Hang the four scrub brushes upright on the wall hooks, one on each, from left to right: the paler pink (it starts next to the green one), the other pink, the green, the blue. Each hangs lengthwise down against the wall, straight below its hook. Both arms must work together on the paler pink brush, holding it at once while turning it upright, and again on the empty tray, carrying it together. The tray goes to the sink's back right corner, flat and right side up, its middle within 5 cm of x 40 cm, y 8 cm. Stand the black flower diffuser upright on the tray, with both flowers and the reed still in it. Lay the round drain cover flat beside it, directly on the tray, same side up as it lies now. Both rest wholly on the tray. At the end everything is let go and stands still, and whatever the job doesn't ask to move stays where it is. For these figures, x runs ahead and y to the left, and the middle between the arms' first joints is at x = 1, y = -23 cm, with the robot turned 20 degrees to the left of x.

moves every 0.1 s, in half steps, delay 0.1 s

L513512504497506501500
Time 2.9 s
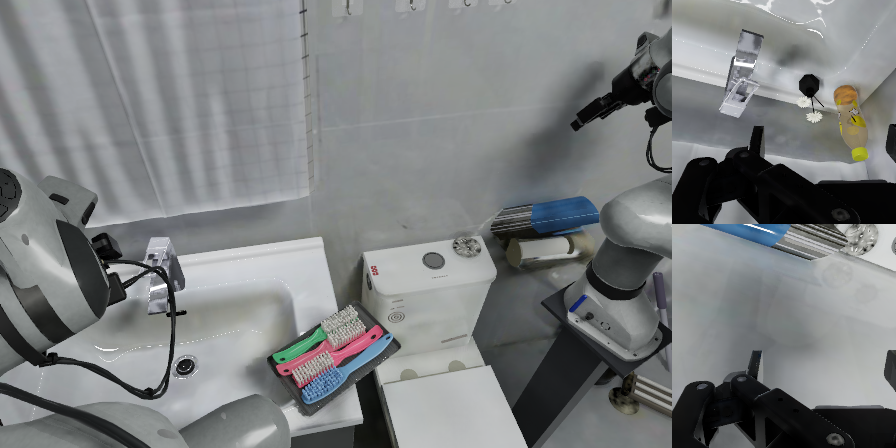C545 R642650481477589538414500448087e697636351 L398647367474586543414500449088e488606245

L527524509493512502500
L558552516487526502492
L575568522482536503492
L588578526482540503488
L586576527482540505494
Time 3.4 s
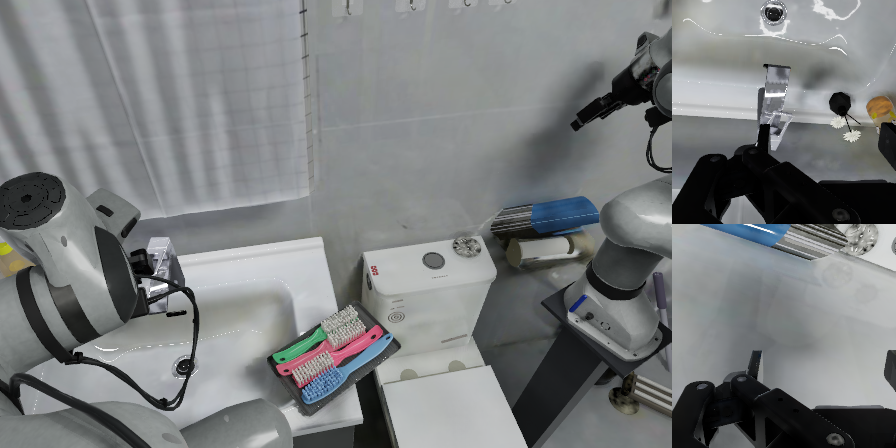C545 R642650481477589538414500448087e697636351 L413660372482591537404493473078e482605243

L584578527479540506489
L585580529480540504494
L585580529480540504489
L587580530482540505494
L587580530480540504487
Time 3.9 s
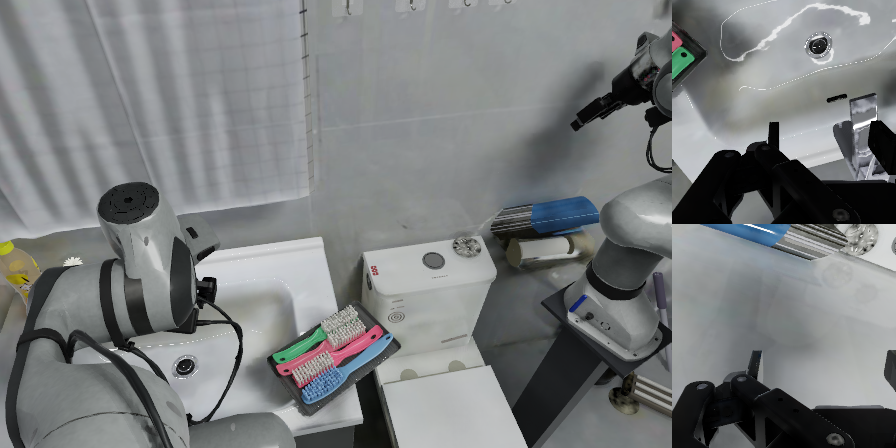C545 R642650481477589538414500448087e697636351 L436681378490596525402486513061e469597248

L587578530480538502494
L587578530480538502488
L587576530480540504494
L587580530480540504488
L586578532480540504493
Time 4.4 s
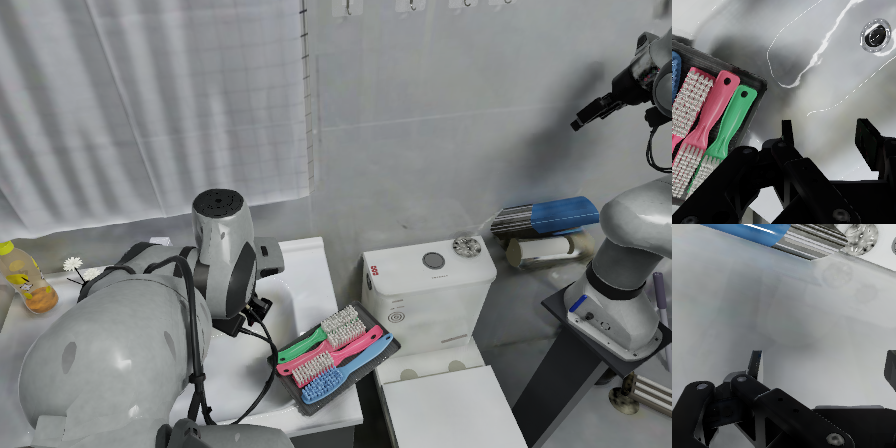C545 R642650481477589538414500448087e697636351 L458702384492599509414489550048e460583274

L586580532480540504488
L587578530480540504494
L579572529482536503490
L571566527482534503495
L546544519489524503494
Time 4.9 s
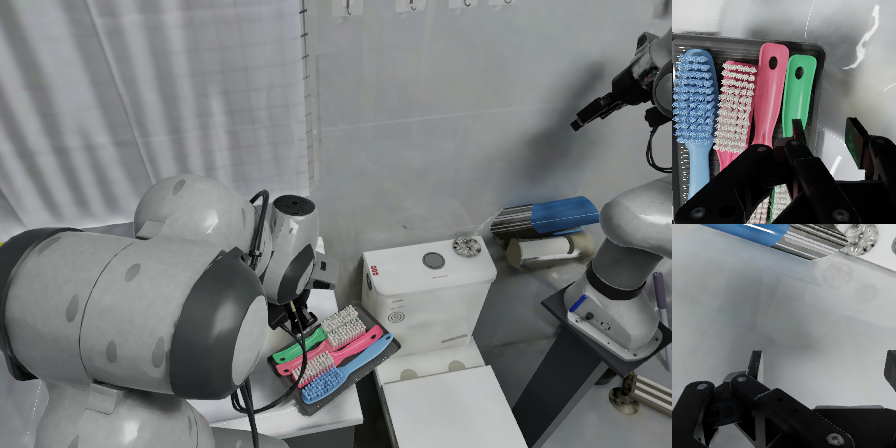C545 R642650481477589538414500448087e697636351 L480722391490599495438498578030e461578306

L531528514493514502500
L509508505497506501500
L504502499
hold
hold
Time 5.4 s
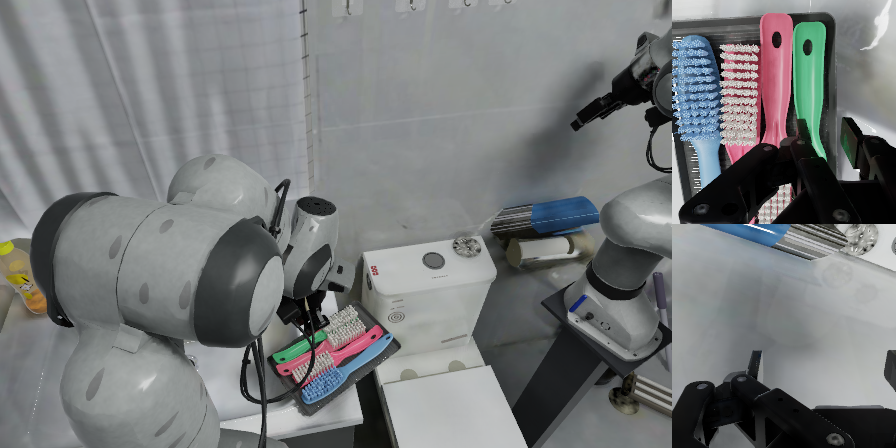C545 R642650481477589538414500448087e697636351 L483725392489599492443500582029e463580318

hold
L508518502500498500500
L513536504500496500500
L515550507
L510548507500496500500
L504536506
L503530503
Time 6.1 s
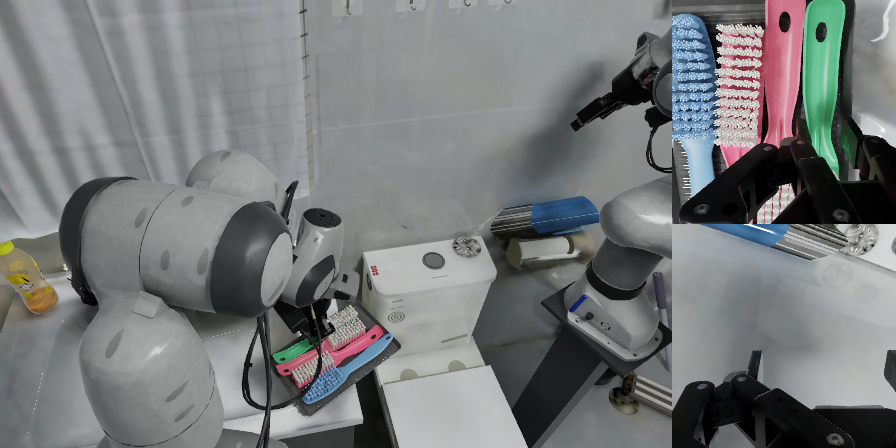C545 R642650481477589538414500448087e697636351 L486735393489599491440500580029e464582326

L499524502
L499520502
L499512504
L501506503
L502502501500500500471
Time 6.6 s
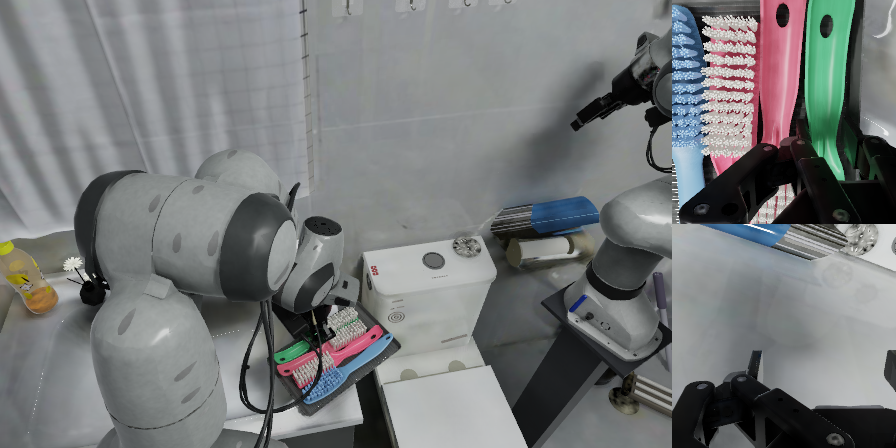C545 R642650481477589538414500448087e697636351 L486739393489599492440500580029e465584330

L500502500500500500471
L500502500500500500475
L500502500500500500480
L500502500500500500481
L500502500500500500481
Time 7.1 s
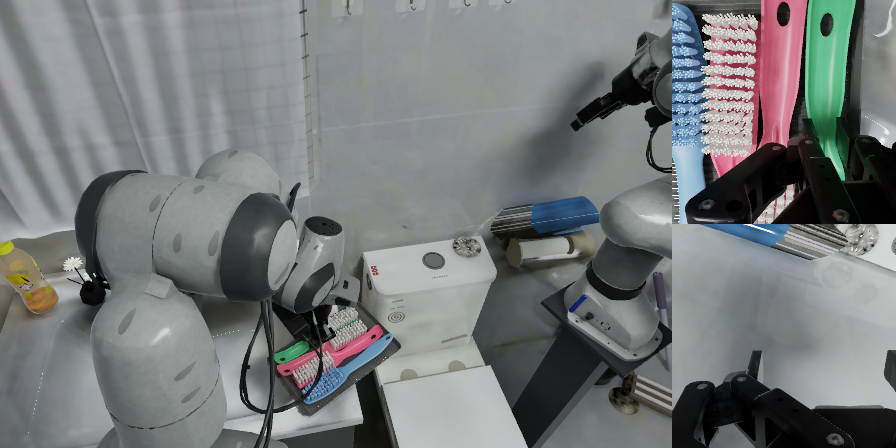C545 R642650481477589538414500448087e697636351 L486739393489599492440500580019e465583328

L500488500500500500481
L500472500
L500444500
L501428496
L499442496
L499464496
L499488497
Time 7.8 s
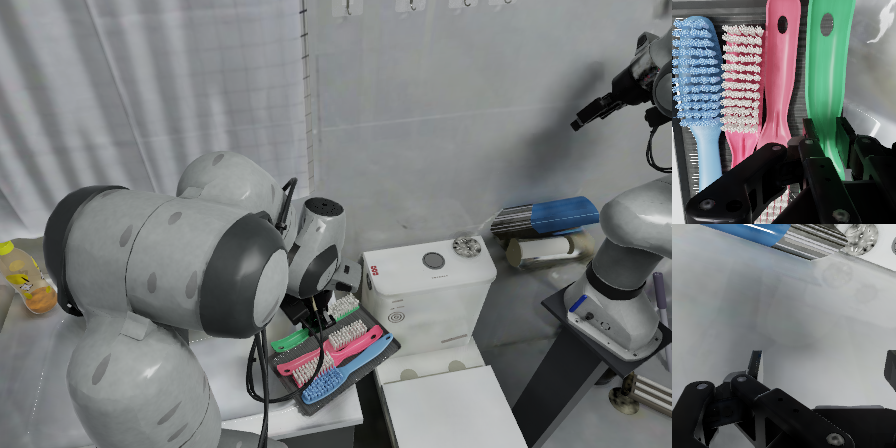C545 R642650481477589538414500448087e697636351 L486726393489599492440500580019e464580319

L501494498
L500496500
hold
hold
hold
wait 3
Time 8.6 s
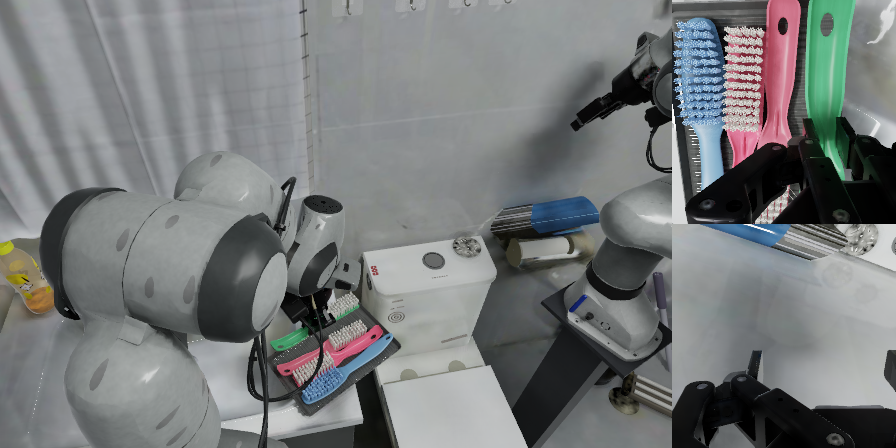C545 R642650481477589538414500448087e697636351 L486725393489599492440500580019e464579317

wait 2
L502478501501502503490
L504454501
L523420520503514509490
L542406534505524516490
L561398551509532526490
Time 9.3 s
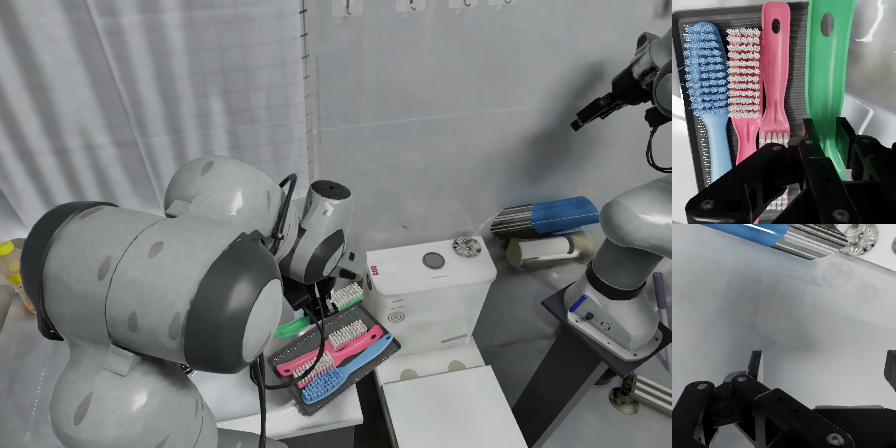C545 R642650481477589538414500448087e697636351 L491711397483598496449495586019e464578311

L563398558511536531490
L566398563513538531490
L568402564511538531490
L568402564511536531490
L568400564512536529490
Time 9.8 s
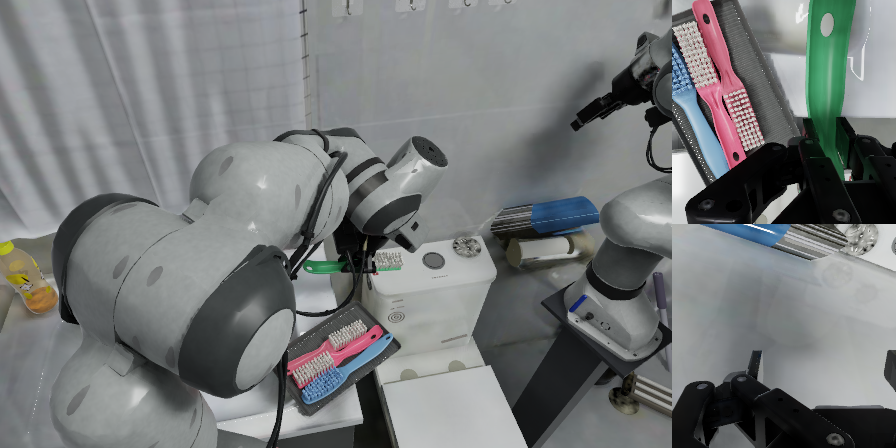C545 R642650481477589538414500448087e697636351 L509684412459590517486476596019e469579312

L570400562512538529490
L570400562512538529490
L570400564511538531490
L572398563511538531490
L572400563512538529490
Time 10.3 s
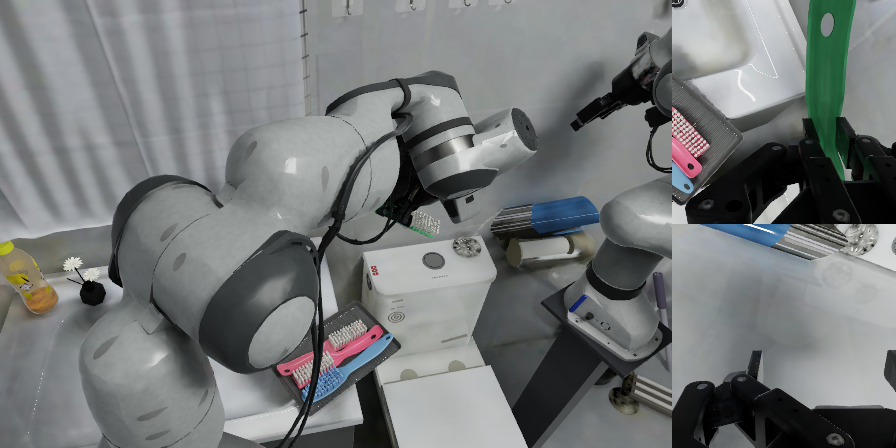C545 R642650481477589538414500448087e697636351 L527657427448574542529469590019e475582320

L574398564512538529490
L572398563512540529490
L575398562512538529490
L575398562514540530490
L575398562514540530490
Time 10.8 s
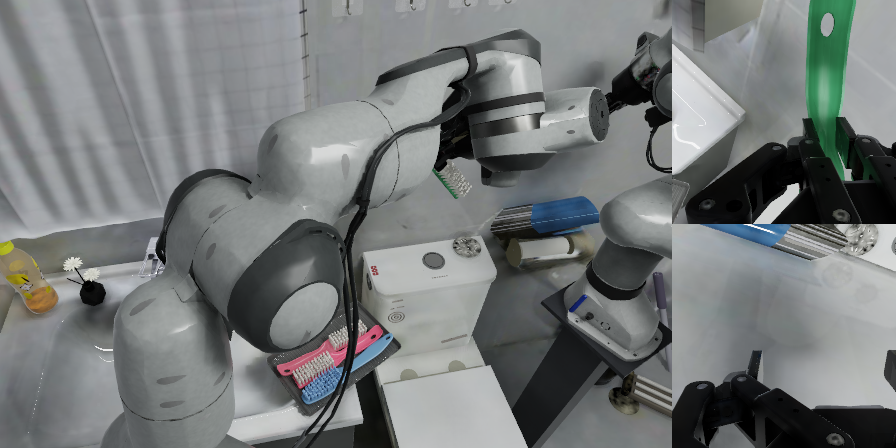C545 R642650481477589538414500448087e697636351 L546630442452555568567473569019e481586327

L577400562512540527490
L577398562512540529490
L577398562512540529490
L579400561514540530490
L570408556511536525490
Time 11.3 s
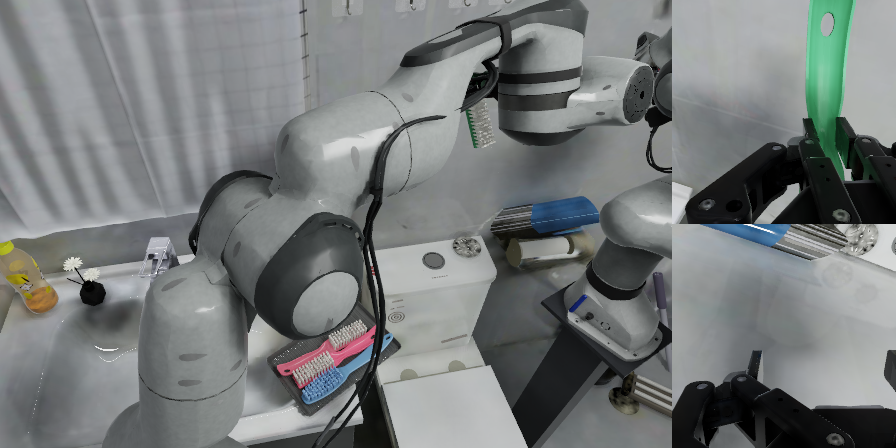C545 R642650481477589538414500448087e697636351 L566603456469536588592490537019e487590332

L563420552510532522490
L543446537507522517490
L530466524505514510490
L516490509503506505490
L509496505
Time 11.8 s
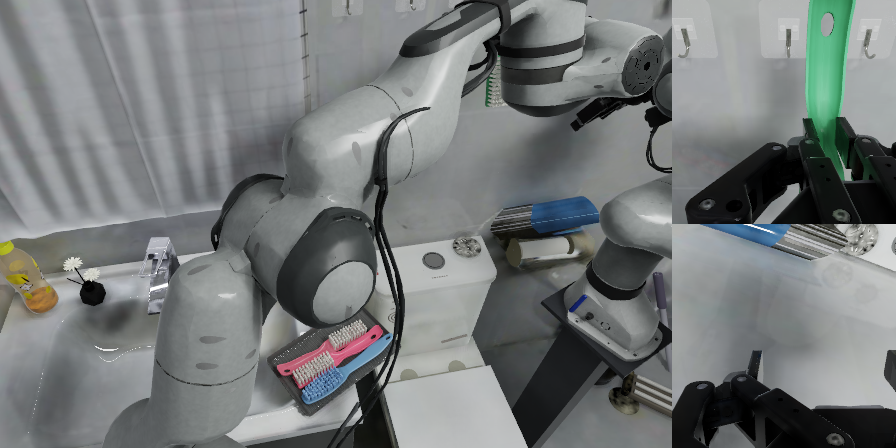C545 R642650481477589538414500448087e697636351 L575590464482529594598500519019e490594337

L503502503
hold
hold
hold
hold
hold
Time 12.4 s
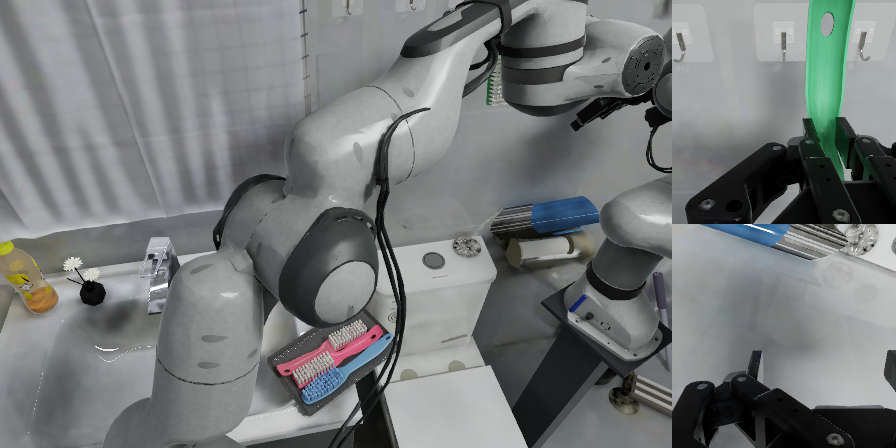C545 R642650481477589538414500448087e697636351 L576590465482528594598501519019e490595337

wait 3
L488510505492500498490
L476518509487498496490
L461526517477498495490
L459528516474500496490
L470524514480500496490
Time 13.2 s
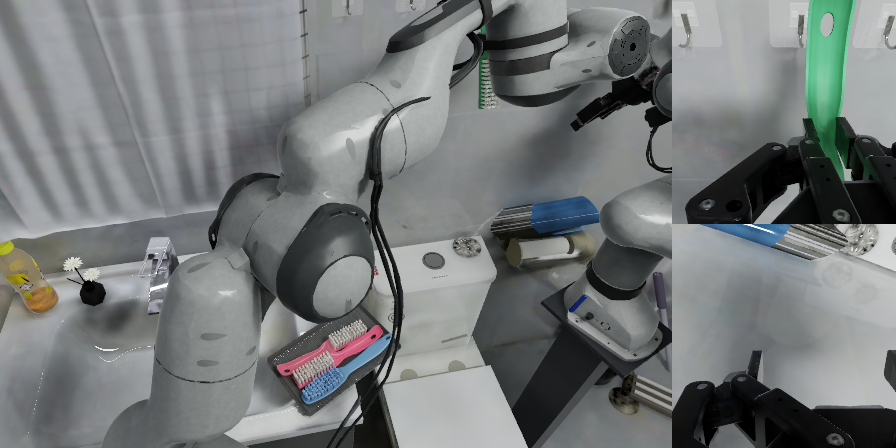C545 R642650481477589538414500448087e697636351 L569595468481541589598500521019e489595339

L486518512490500497490
L499514508
L498514512
L498512514
L498512514
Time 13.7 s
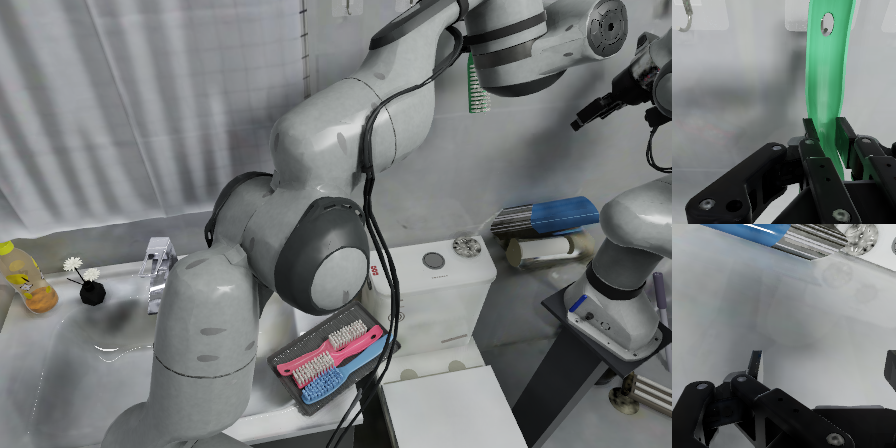C545 R642650481477589538414500448087e697636351 L567599471482545588598499521019e488596341

L497512516506500502490
L496512518510500503490
L496516518516500503490
L496514518518500504490
L495512517525500506490
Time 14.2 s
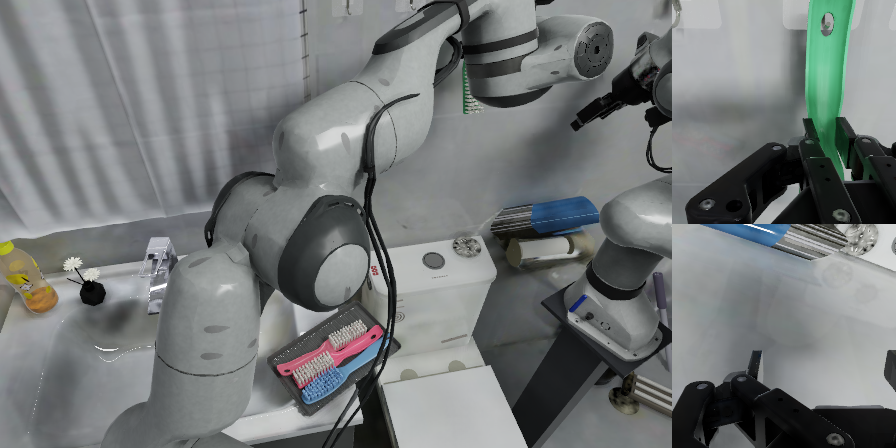C545 R642650481477589538414500448087e697636351 L566602476481535592598500521019e487596342

L494512519530500505490
L494512519532500506490
L493512521530500505490
L493506521530500505490
L495508523532500506490
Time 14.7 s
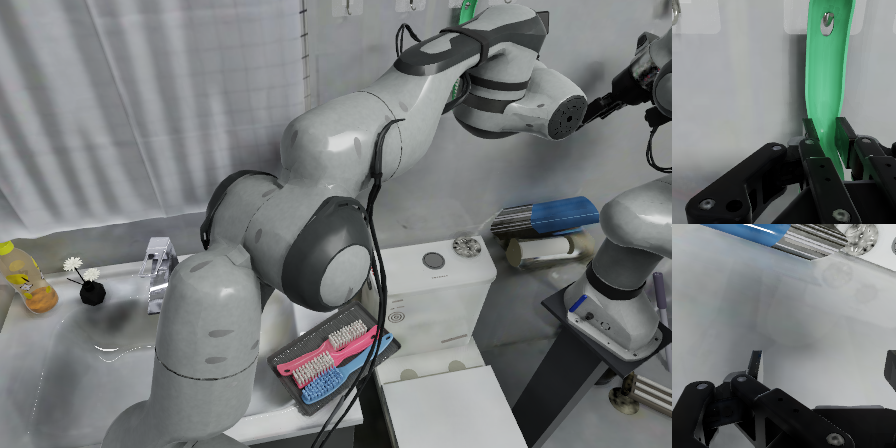C545 R642650481477589538414500448087e697636351 L565604482480509598598499521019e487596342

L496506520526500504490
L495504515520500504490
L496498505510500501490
hold
hold
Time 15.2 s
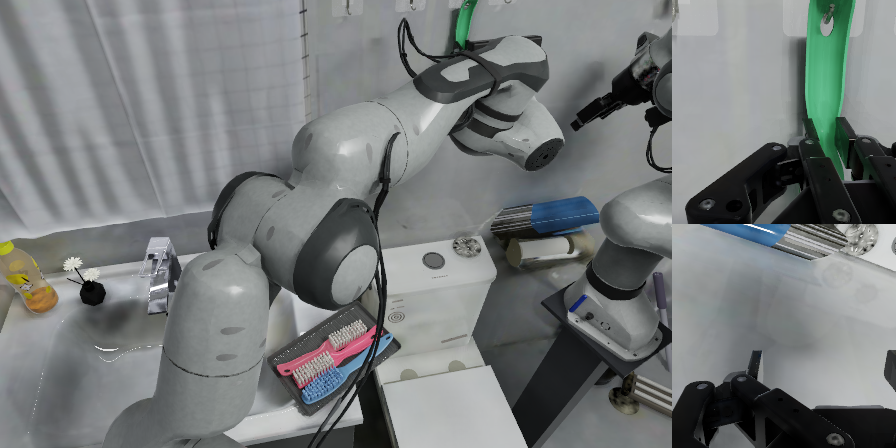C545 R642650481477589538414500448087e697636351 L564606485480494598598499520019e489598343

hold
hold
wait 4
L500500500500500500522
L500500500500500500522
L501500498500500500522
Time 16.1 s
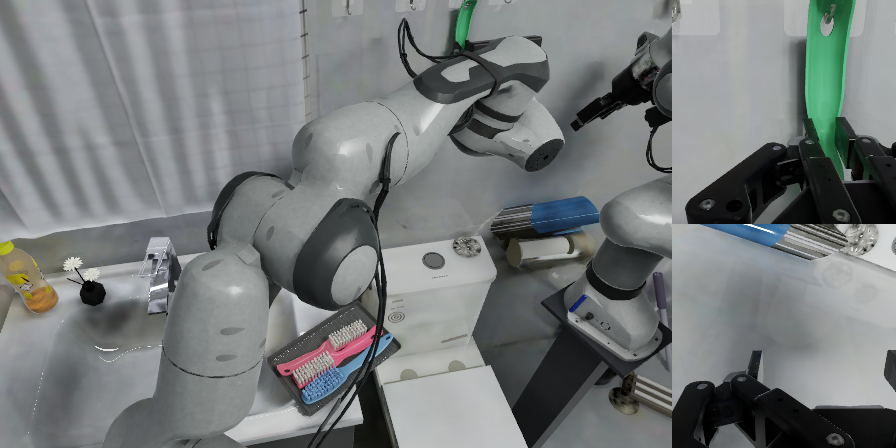C545 R642650481477589538414500448087e697636351 L564605485480494598598499520027e489597343

L501500498500500500513
L505502478
L509502459
Re485498493 L505508426499494497500
Re483498493 L497516411498488493500
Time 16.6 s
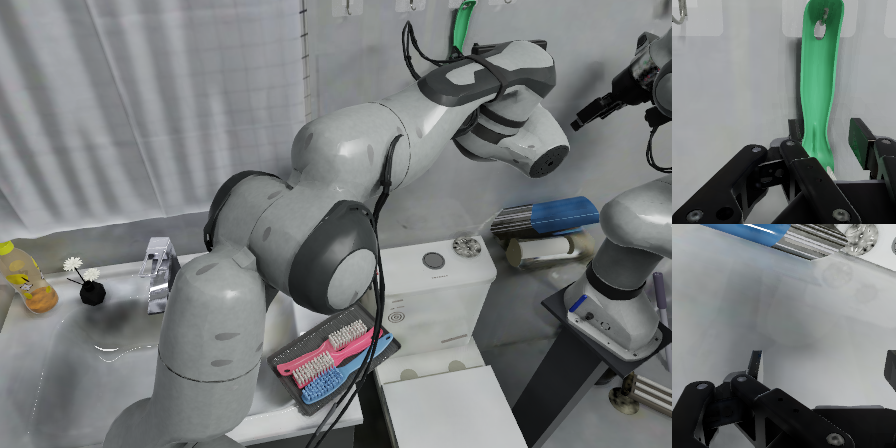C545 R642650481477589538415500448087e697636351 L565606477479494598598498521040e489595340

L471542421499474483500
L447560441500462475500
L429578454499452470500
L429580452498450468500
R483500495500492500500 L429580448496448465500
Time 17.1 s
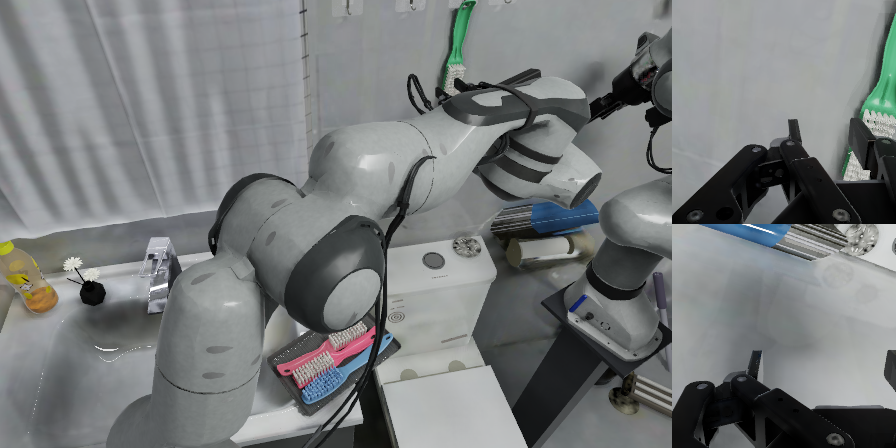C545 R642650481477589539414500448087e697636351 L551621460446503584582478553040e491595336

R466500489500484500500 L430580450496448465500
R428498475500470500500e536488524 L427580452498448466500
R402498465500458500500e552476540 L430582450498448466500
R387496460500450500500 L429582448497448463500
R387496460500448500500 L428582450497448463500
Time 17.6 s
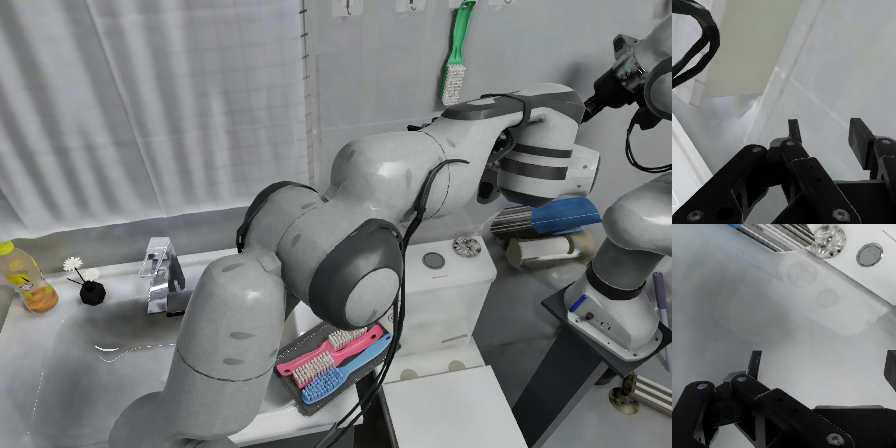C545 R623650474467589530435501424087e705631359 L531642447418526550538459583040e495599340

R384500455498450499500 L420582447497452463500
R383506452499450497500 L415584443496454461500
R385518444499452496500 L408580439496458459500
R387528441499454496500 L406574440496464459500
R394542432502458494492 L404572440498472460500
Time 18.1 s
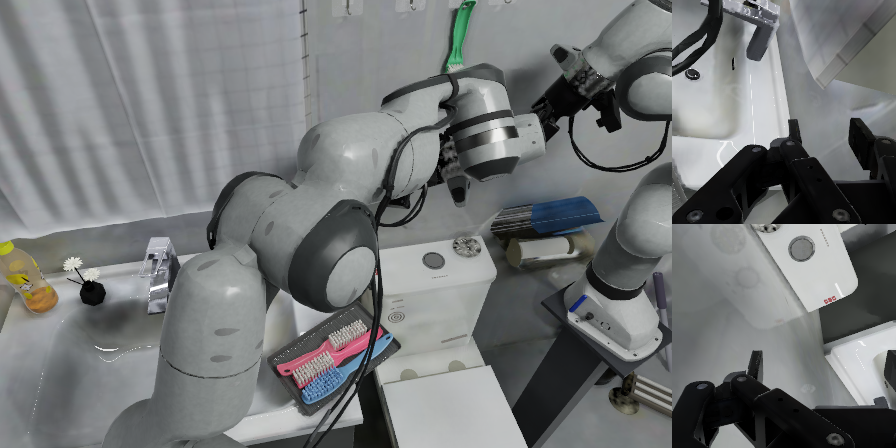C545 R593654460460591512476502403087e713613380 L508662432418556514486457589040e485594339

R400550430502460492492 L402572437500476460500
R410560427501464490488 L399564436500480460500
R414566426501468490495 L398560438500484460500
R419572426504472489489 L397556440502490461500
R424576423504476487493 L395554441502492461500
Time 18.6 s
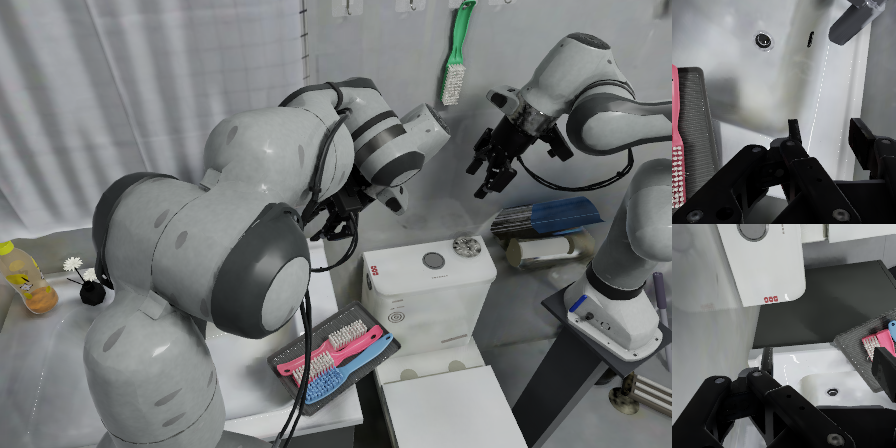C545 R570671440466594501509504400072e702593399 L481677417441581501456468584040e468581318

R426578424504478487489 L396550439504496461500
R426578424502476486494 L394548443504498461500
R426578422502476488489 L395544441505500459500
R426578424504476489493 L394544443505500459500
R425578426504476487489 L396544446506500462500
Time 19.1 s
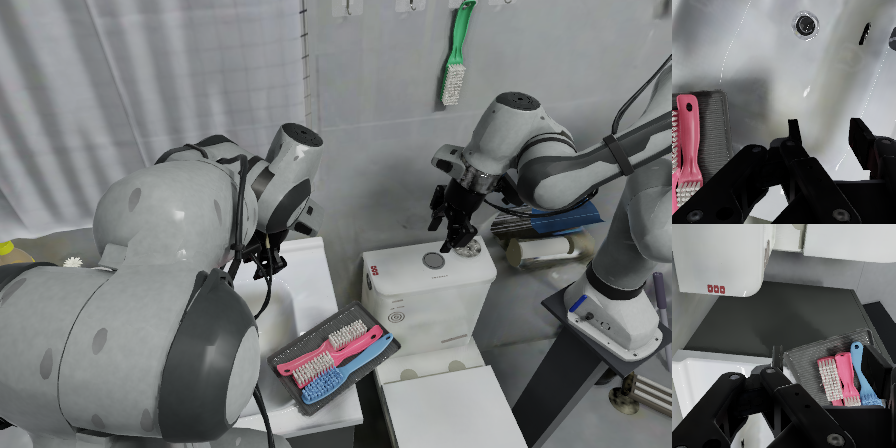C545 R552692420478598498532505405054e672580410 L453689401473596501444483581040e459578293

R426580424504478487494 L396544446506500462500
R423578427504478487489 L405538451505500464500
R424578428506476487493 L411534457504500468500
R425576426504476487488 L441522473502500480500
R423578427504476487494 L465514485502500486500
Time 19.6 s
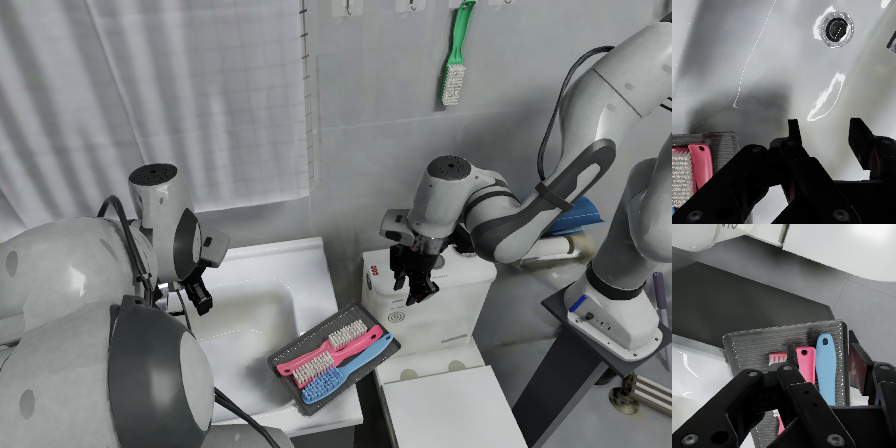C545 R534713399491600497553503415040e636582419 L429699388501600504440497580040e453579282

R431572432504478487490 L490504499
R434566437506482487495 L497502503
R454542460505488491493 L500500506
R467526477504492495500 L501500504
R489506496 L499500504
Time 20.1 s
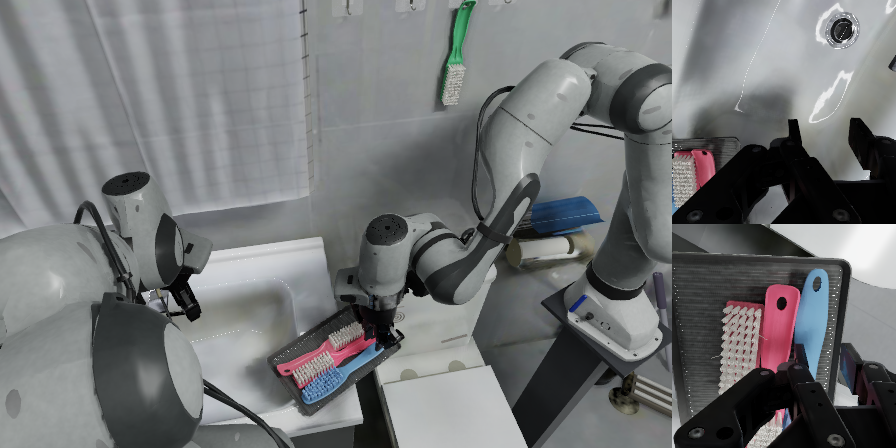C545 R521728384500600499565499424028e611594423 L427700387504600505440498580040e452579282

R496500501
R499498504
R499498504
R499498504
R499498504
R499498504
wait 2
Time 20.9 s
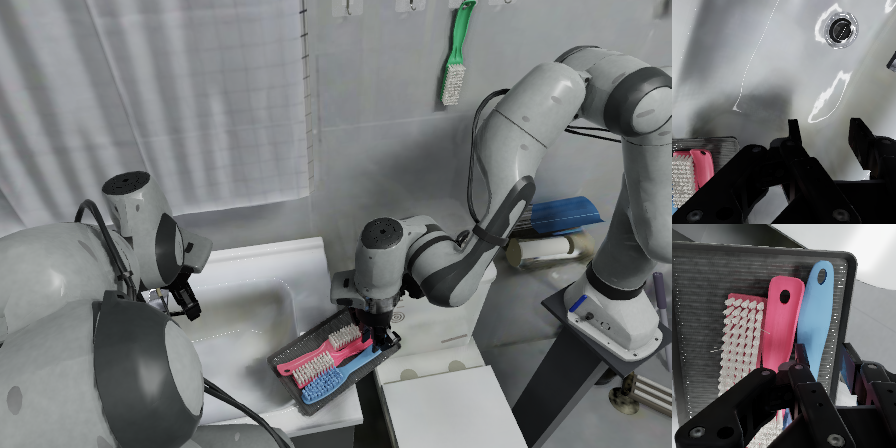C545 R520729384501600500566499425028e609596422 L427700388503600505440498580040e452579282

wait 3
R481504488500504500500
R464508474500508500500
R453520464500508500500
R453526468500508500500
R469530484
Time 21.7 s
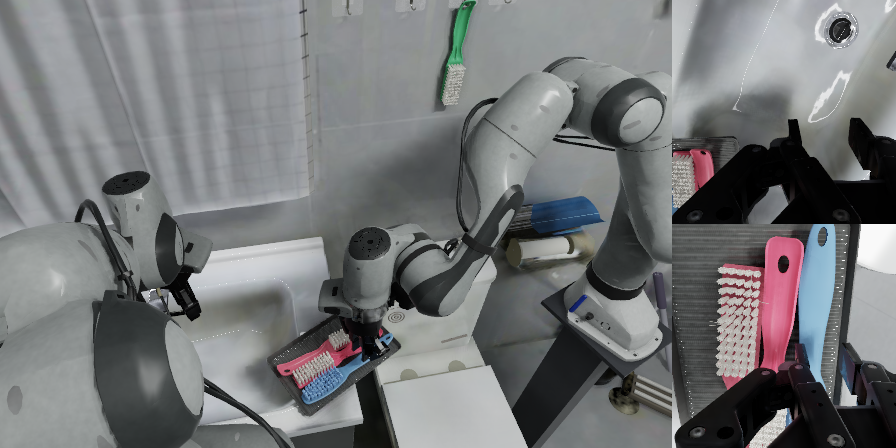C545 R513731379500600500561500421028e604600421 L427700388503600505440498580040e452579282

R485530493
R498532499
R498532499
R498530499
R496526499
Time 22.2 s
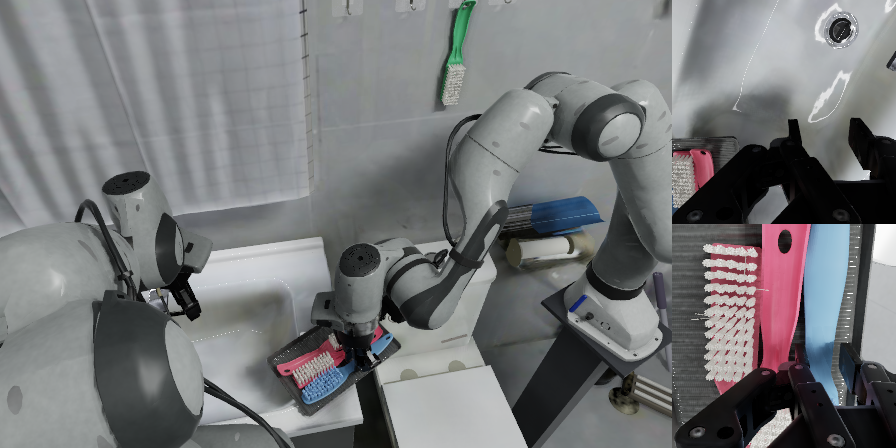C545 R511739378501600500561500421028e599605420 L427700388503600505440498580040e452579282

R497512497
R496504499
R498500499500500500471
R499502502500500500471
R500502500500500500474
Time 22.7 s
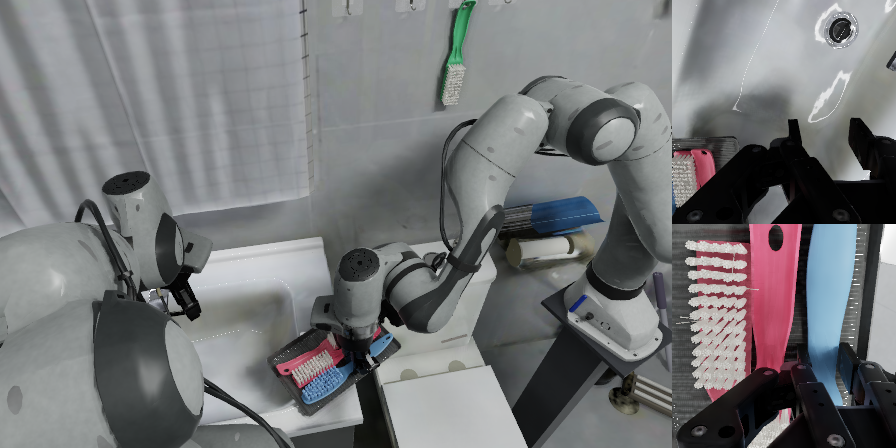C545 R511741378500600500561500420021e598607419 L427700388503600505440498580040e452579282

R498502499500500500479
R498502499500500500480
R498502499500500500480
R500488500
R500472500
R500446500
R503432499
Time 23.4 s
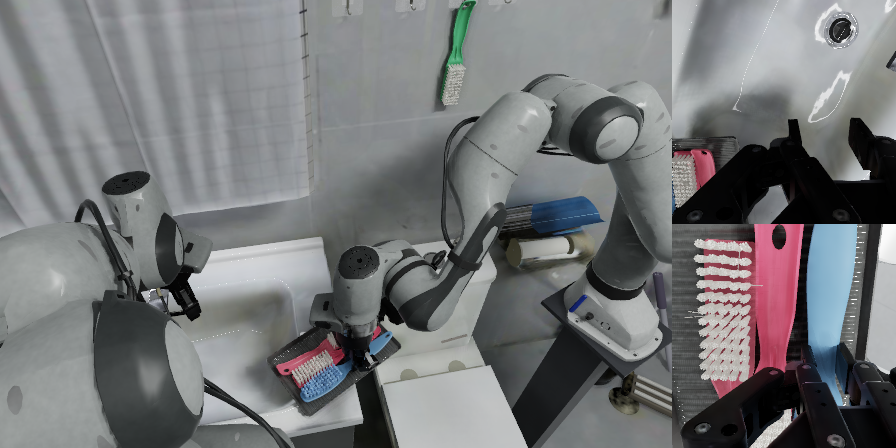C545 R510735378500600501561501420020e600605419 L427700388503600505440498580040e452579282

R504446499
R506466500
R504490499
R502496501
hold
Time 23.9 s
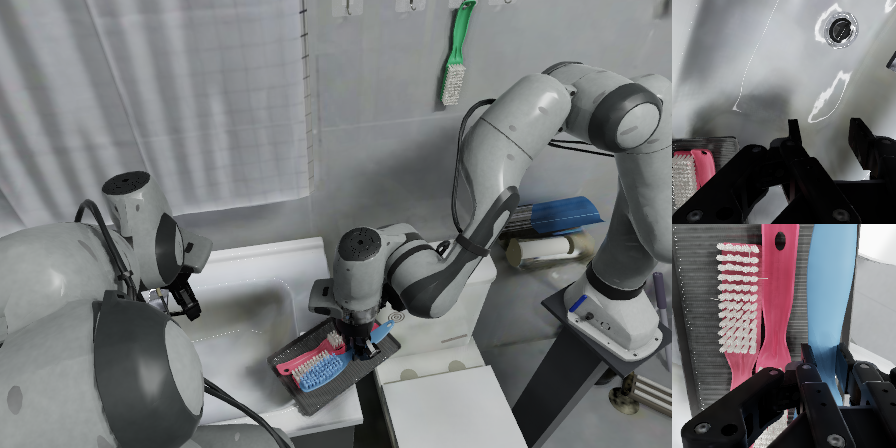C545 R510727378500600501561501420020e604601420 L427700388503600505440498580040e452579282

hold
hold
hold
hold
R502478501
R503458503
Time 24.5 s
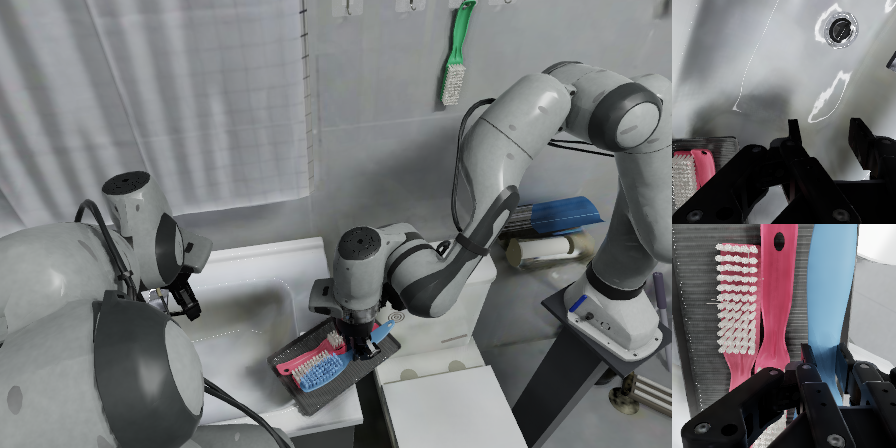C545 R511726378500600500561500420020e606599420 L427700388503600505440498580040e452579282

R524424524509494497490
R543408543514486494490
R558400561521482492490
R562404568522482490490
R563408571524480491490
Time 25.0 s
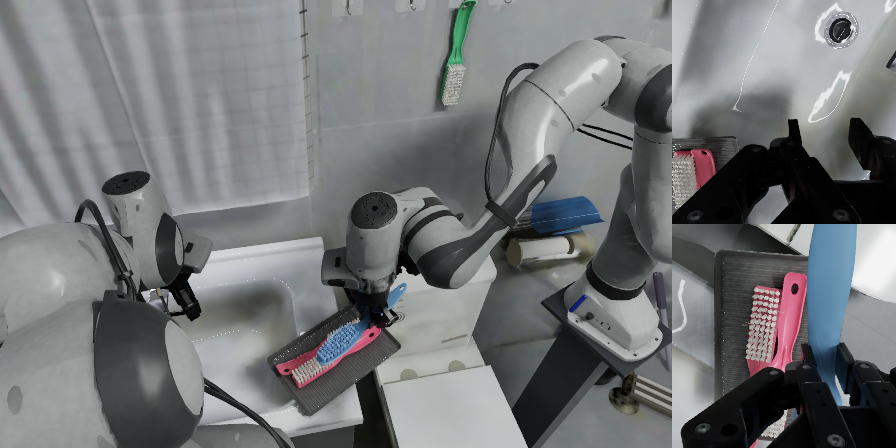C545 R521703390505599514570507429020e621588419 L427700388503600505440498580040e452579282

R562406568524480491490
R564404569524480491490
R562406568524480491490
R561406572523480493490
R563406571524480491490
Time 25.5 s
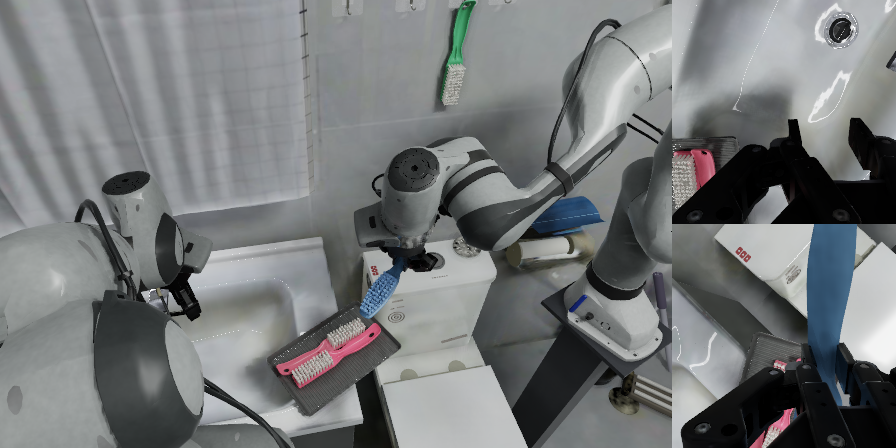C545 R537679408508593536583514446020e642580415 L427700388503600505440498580040e452579282

R564404569524480491490
R562406568524480491490
R561406572523478493490
R562406570525478493490
R563406571525480493490
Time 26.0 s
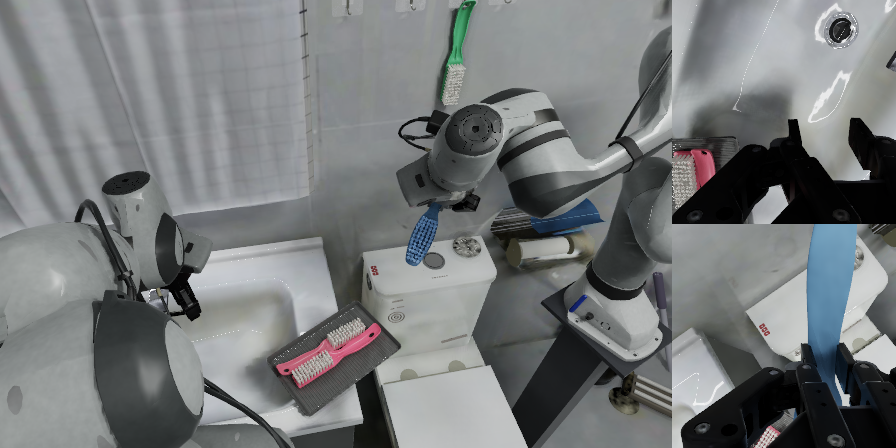C545 R554653426506582557593516467020e666578411 L427700388503600505440498580040e452579282

R564406569524480491490
R562406570524480491490
R562404570524480491490
R562406568524478491490
R563406571523478493490
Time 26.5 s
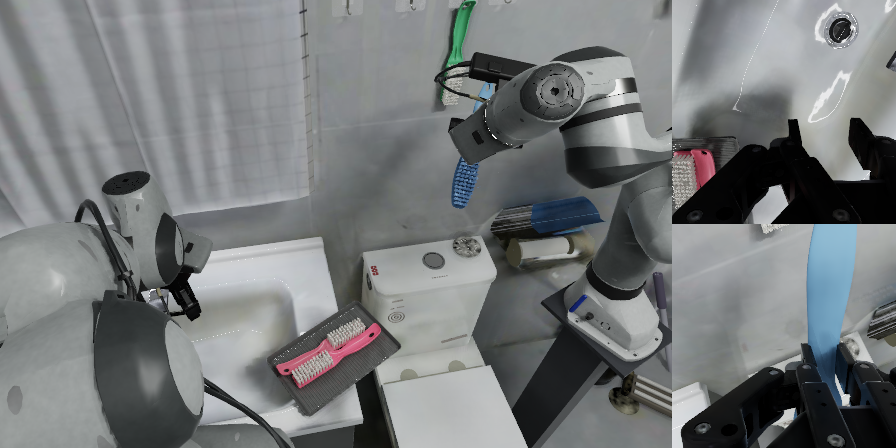C545 R570628443500567574598513488020e689584408 L427700388503600505440498580040e452579282

R563406571523478493490
R564408569523480493490
R560406569523480493490
R560406569524478491490
R555414566521478492490
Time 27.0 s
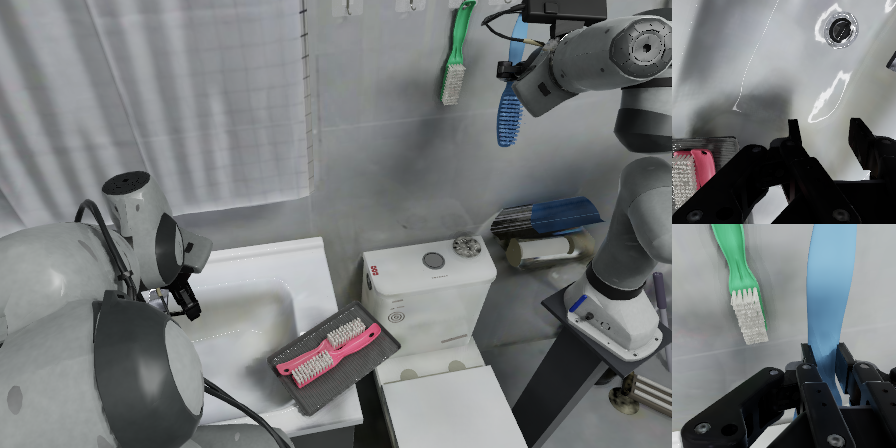C545 R587603461490550586600505509020e710595408 L427700388503600505440498580040e452579282

R551424558521482494490
R533448540514488496490
R519468525509492497490
R505486512504496499490
R500494506
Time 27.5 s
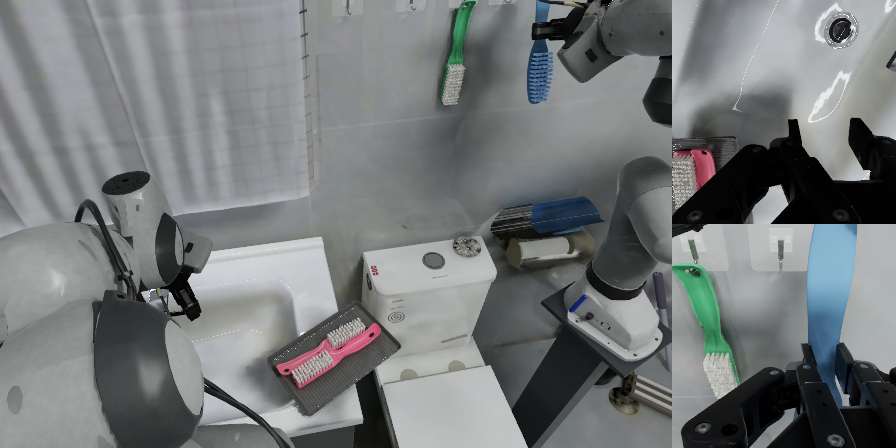C545 R596591471483541590598499518019e720603411 L427700388503600505440498580040e452579282

hold
R497498501
R497498501
R497498501
hold
hold
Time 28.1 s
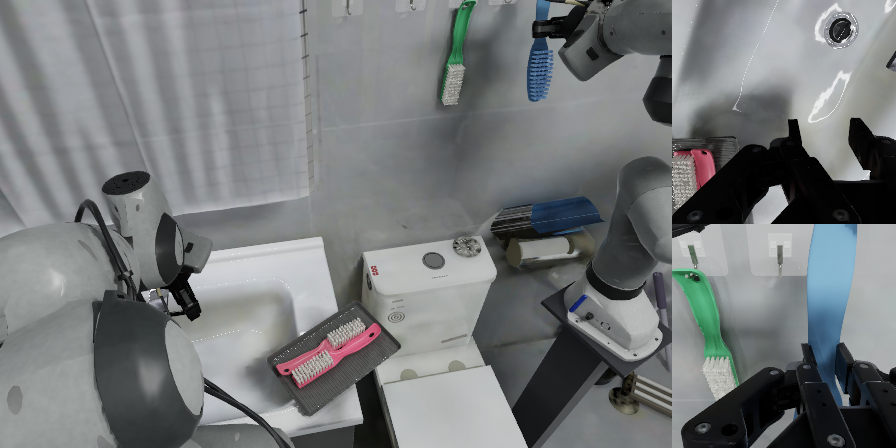C545 R596591471483540590598500519019e719603411 L427700388503600505440498580040e452579282

hold
R489516501494500498490
R481532500488500498490
R468552502478500495490
R461558502476500497490
R468546507480500496490
R479534508488498498490
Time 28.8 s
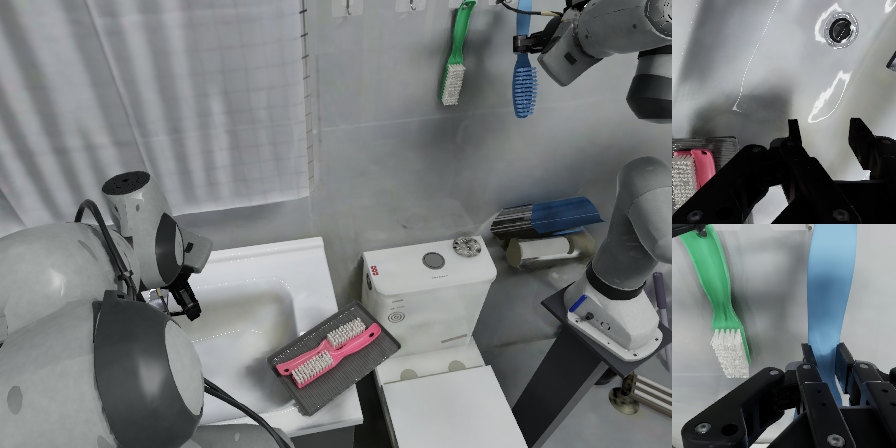C545 R588603472485554583598499519019e716599413 L427700388503600505440498580040e452579282

R491520508494498500490
R494516511
R498514514
R497512516
R497512516502500501490
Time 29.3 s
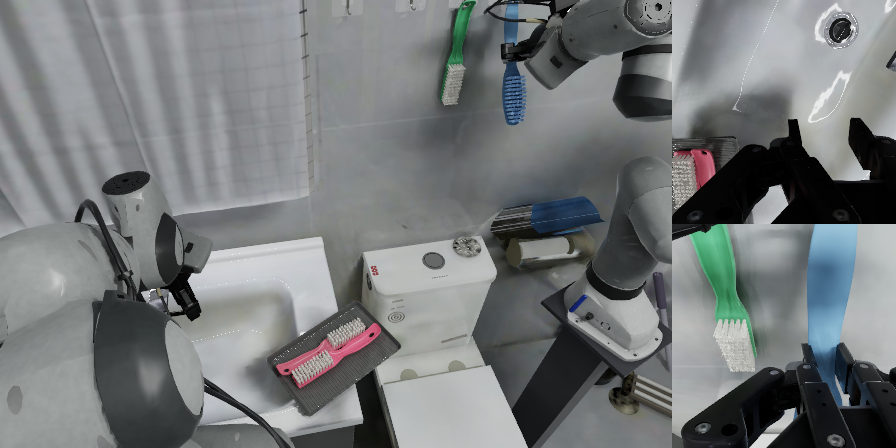C545 R587608475484557581598500520019e714597414 L427700388503600505440498580040e452579282

R496512518506502502490
R498512520510502503490
R497512522512500502490
R497510524518498504490
R498510527523500505490
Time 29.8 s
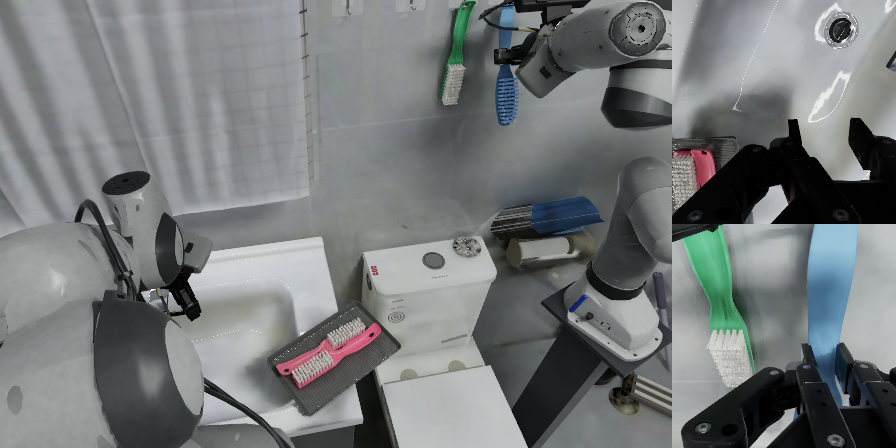C545 R585610480483549586598500519019e714598412 L427700388503600505440498580040e452579282

R498512527527500507490
R498510527528500505490
R497506528528500505490
R497504528527500507490
R497502524523500505490
